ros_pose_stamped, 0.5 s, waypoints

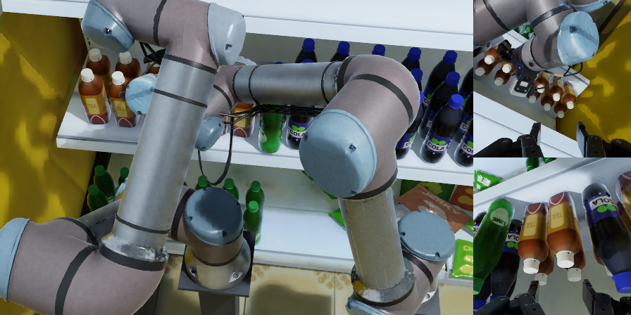R 369 278 732, 72 -28 -63, 36 93 0, 55. L 240 384 1037, 40 27 -88, -56 83 0, 45. Camera -579 100 1792, 57 6 -82, 11 -99 0
right_pose: {position: {x: 0.3687, y: 0.2776, z: 0.7317}, orientation: {x: 0.167, y: 0.887, z: -0.081, w: 0.423}}
right_gripper: {position: 0.0545}
left_pose: {position: {x: 0.2402, y: 0.3845, z: 1.0365}, orientation: {x: -0.285, y: 0.926, z: 0.073, w: 0.238}}
left_gripper: {position: 0.0454}

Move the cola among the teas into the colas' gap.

right_pose: {position: {x: 0.3866, y: 0.3671, z: 0.7357}, orientation: {x: 0.123, y: 0.851, z: -0.074, w: 0.504}}
right_gripper: {position: 0.0544}
left_pose: {position: {x: 0.2403, y: 0.3847, z: 1.0363}, orientation: {x: -0.285, y: 0.926, z: 0.073, w: 0.238}}
left_gripper: {position: 0.0456}
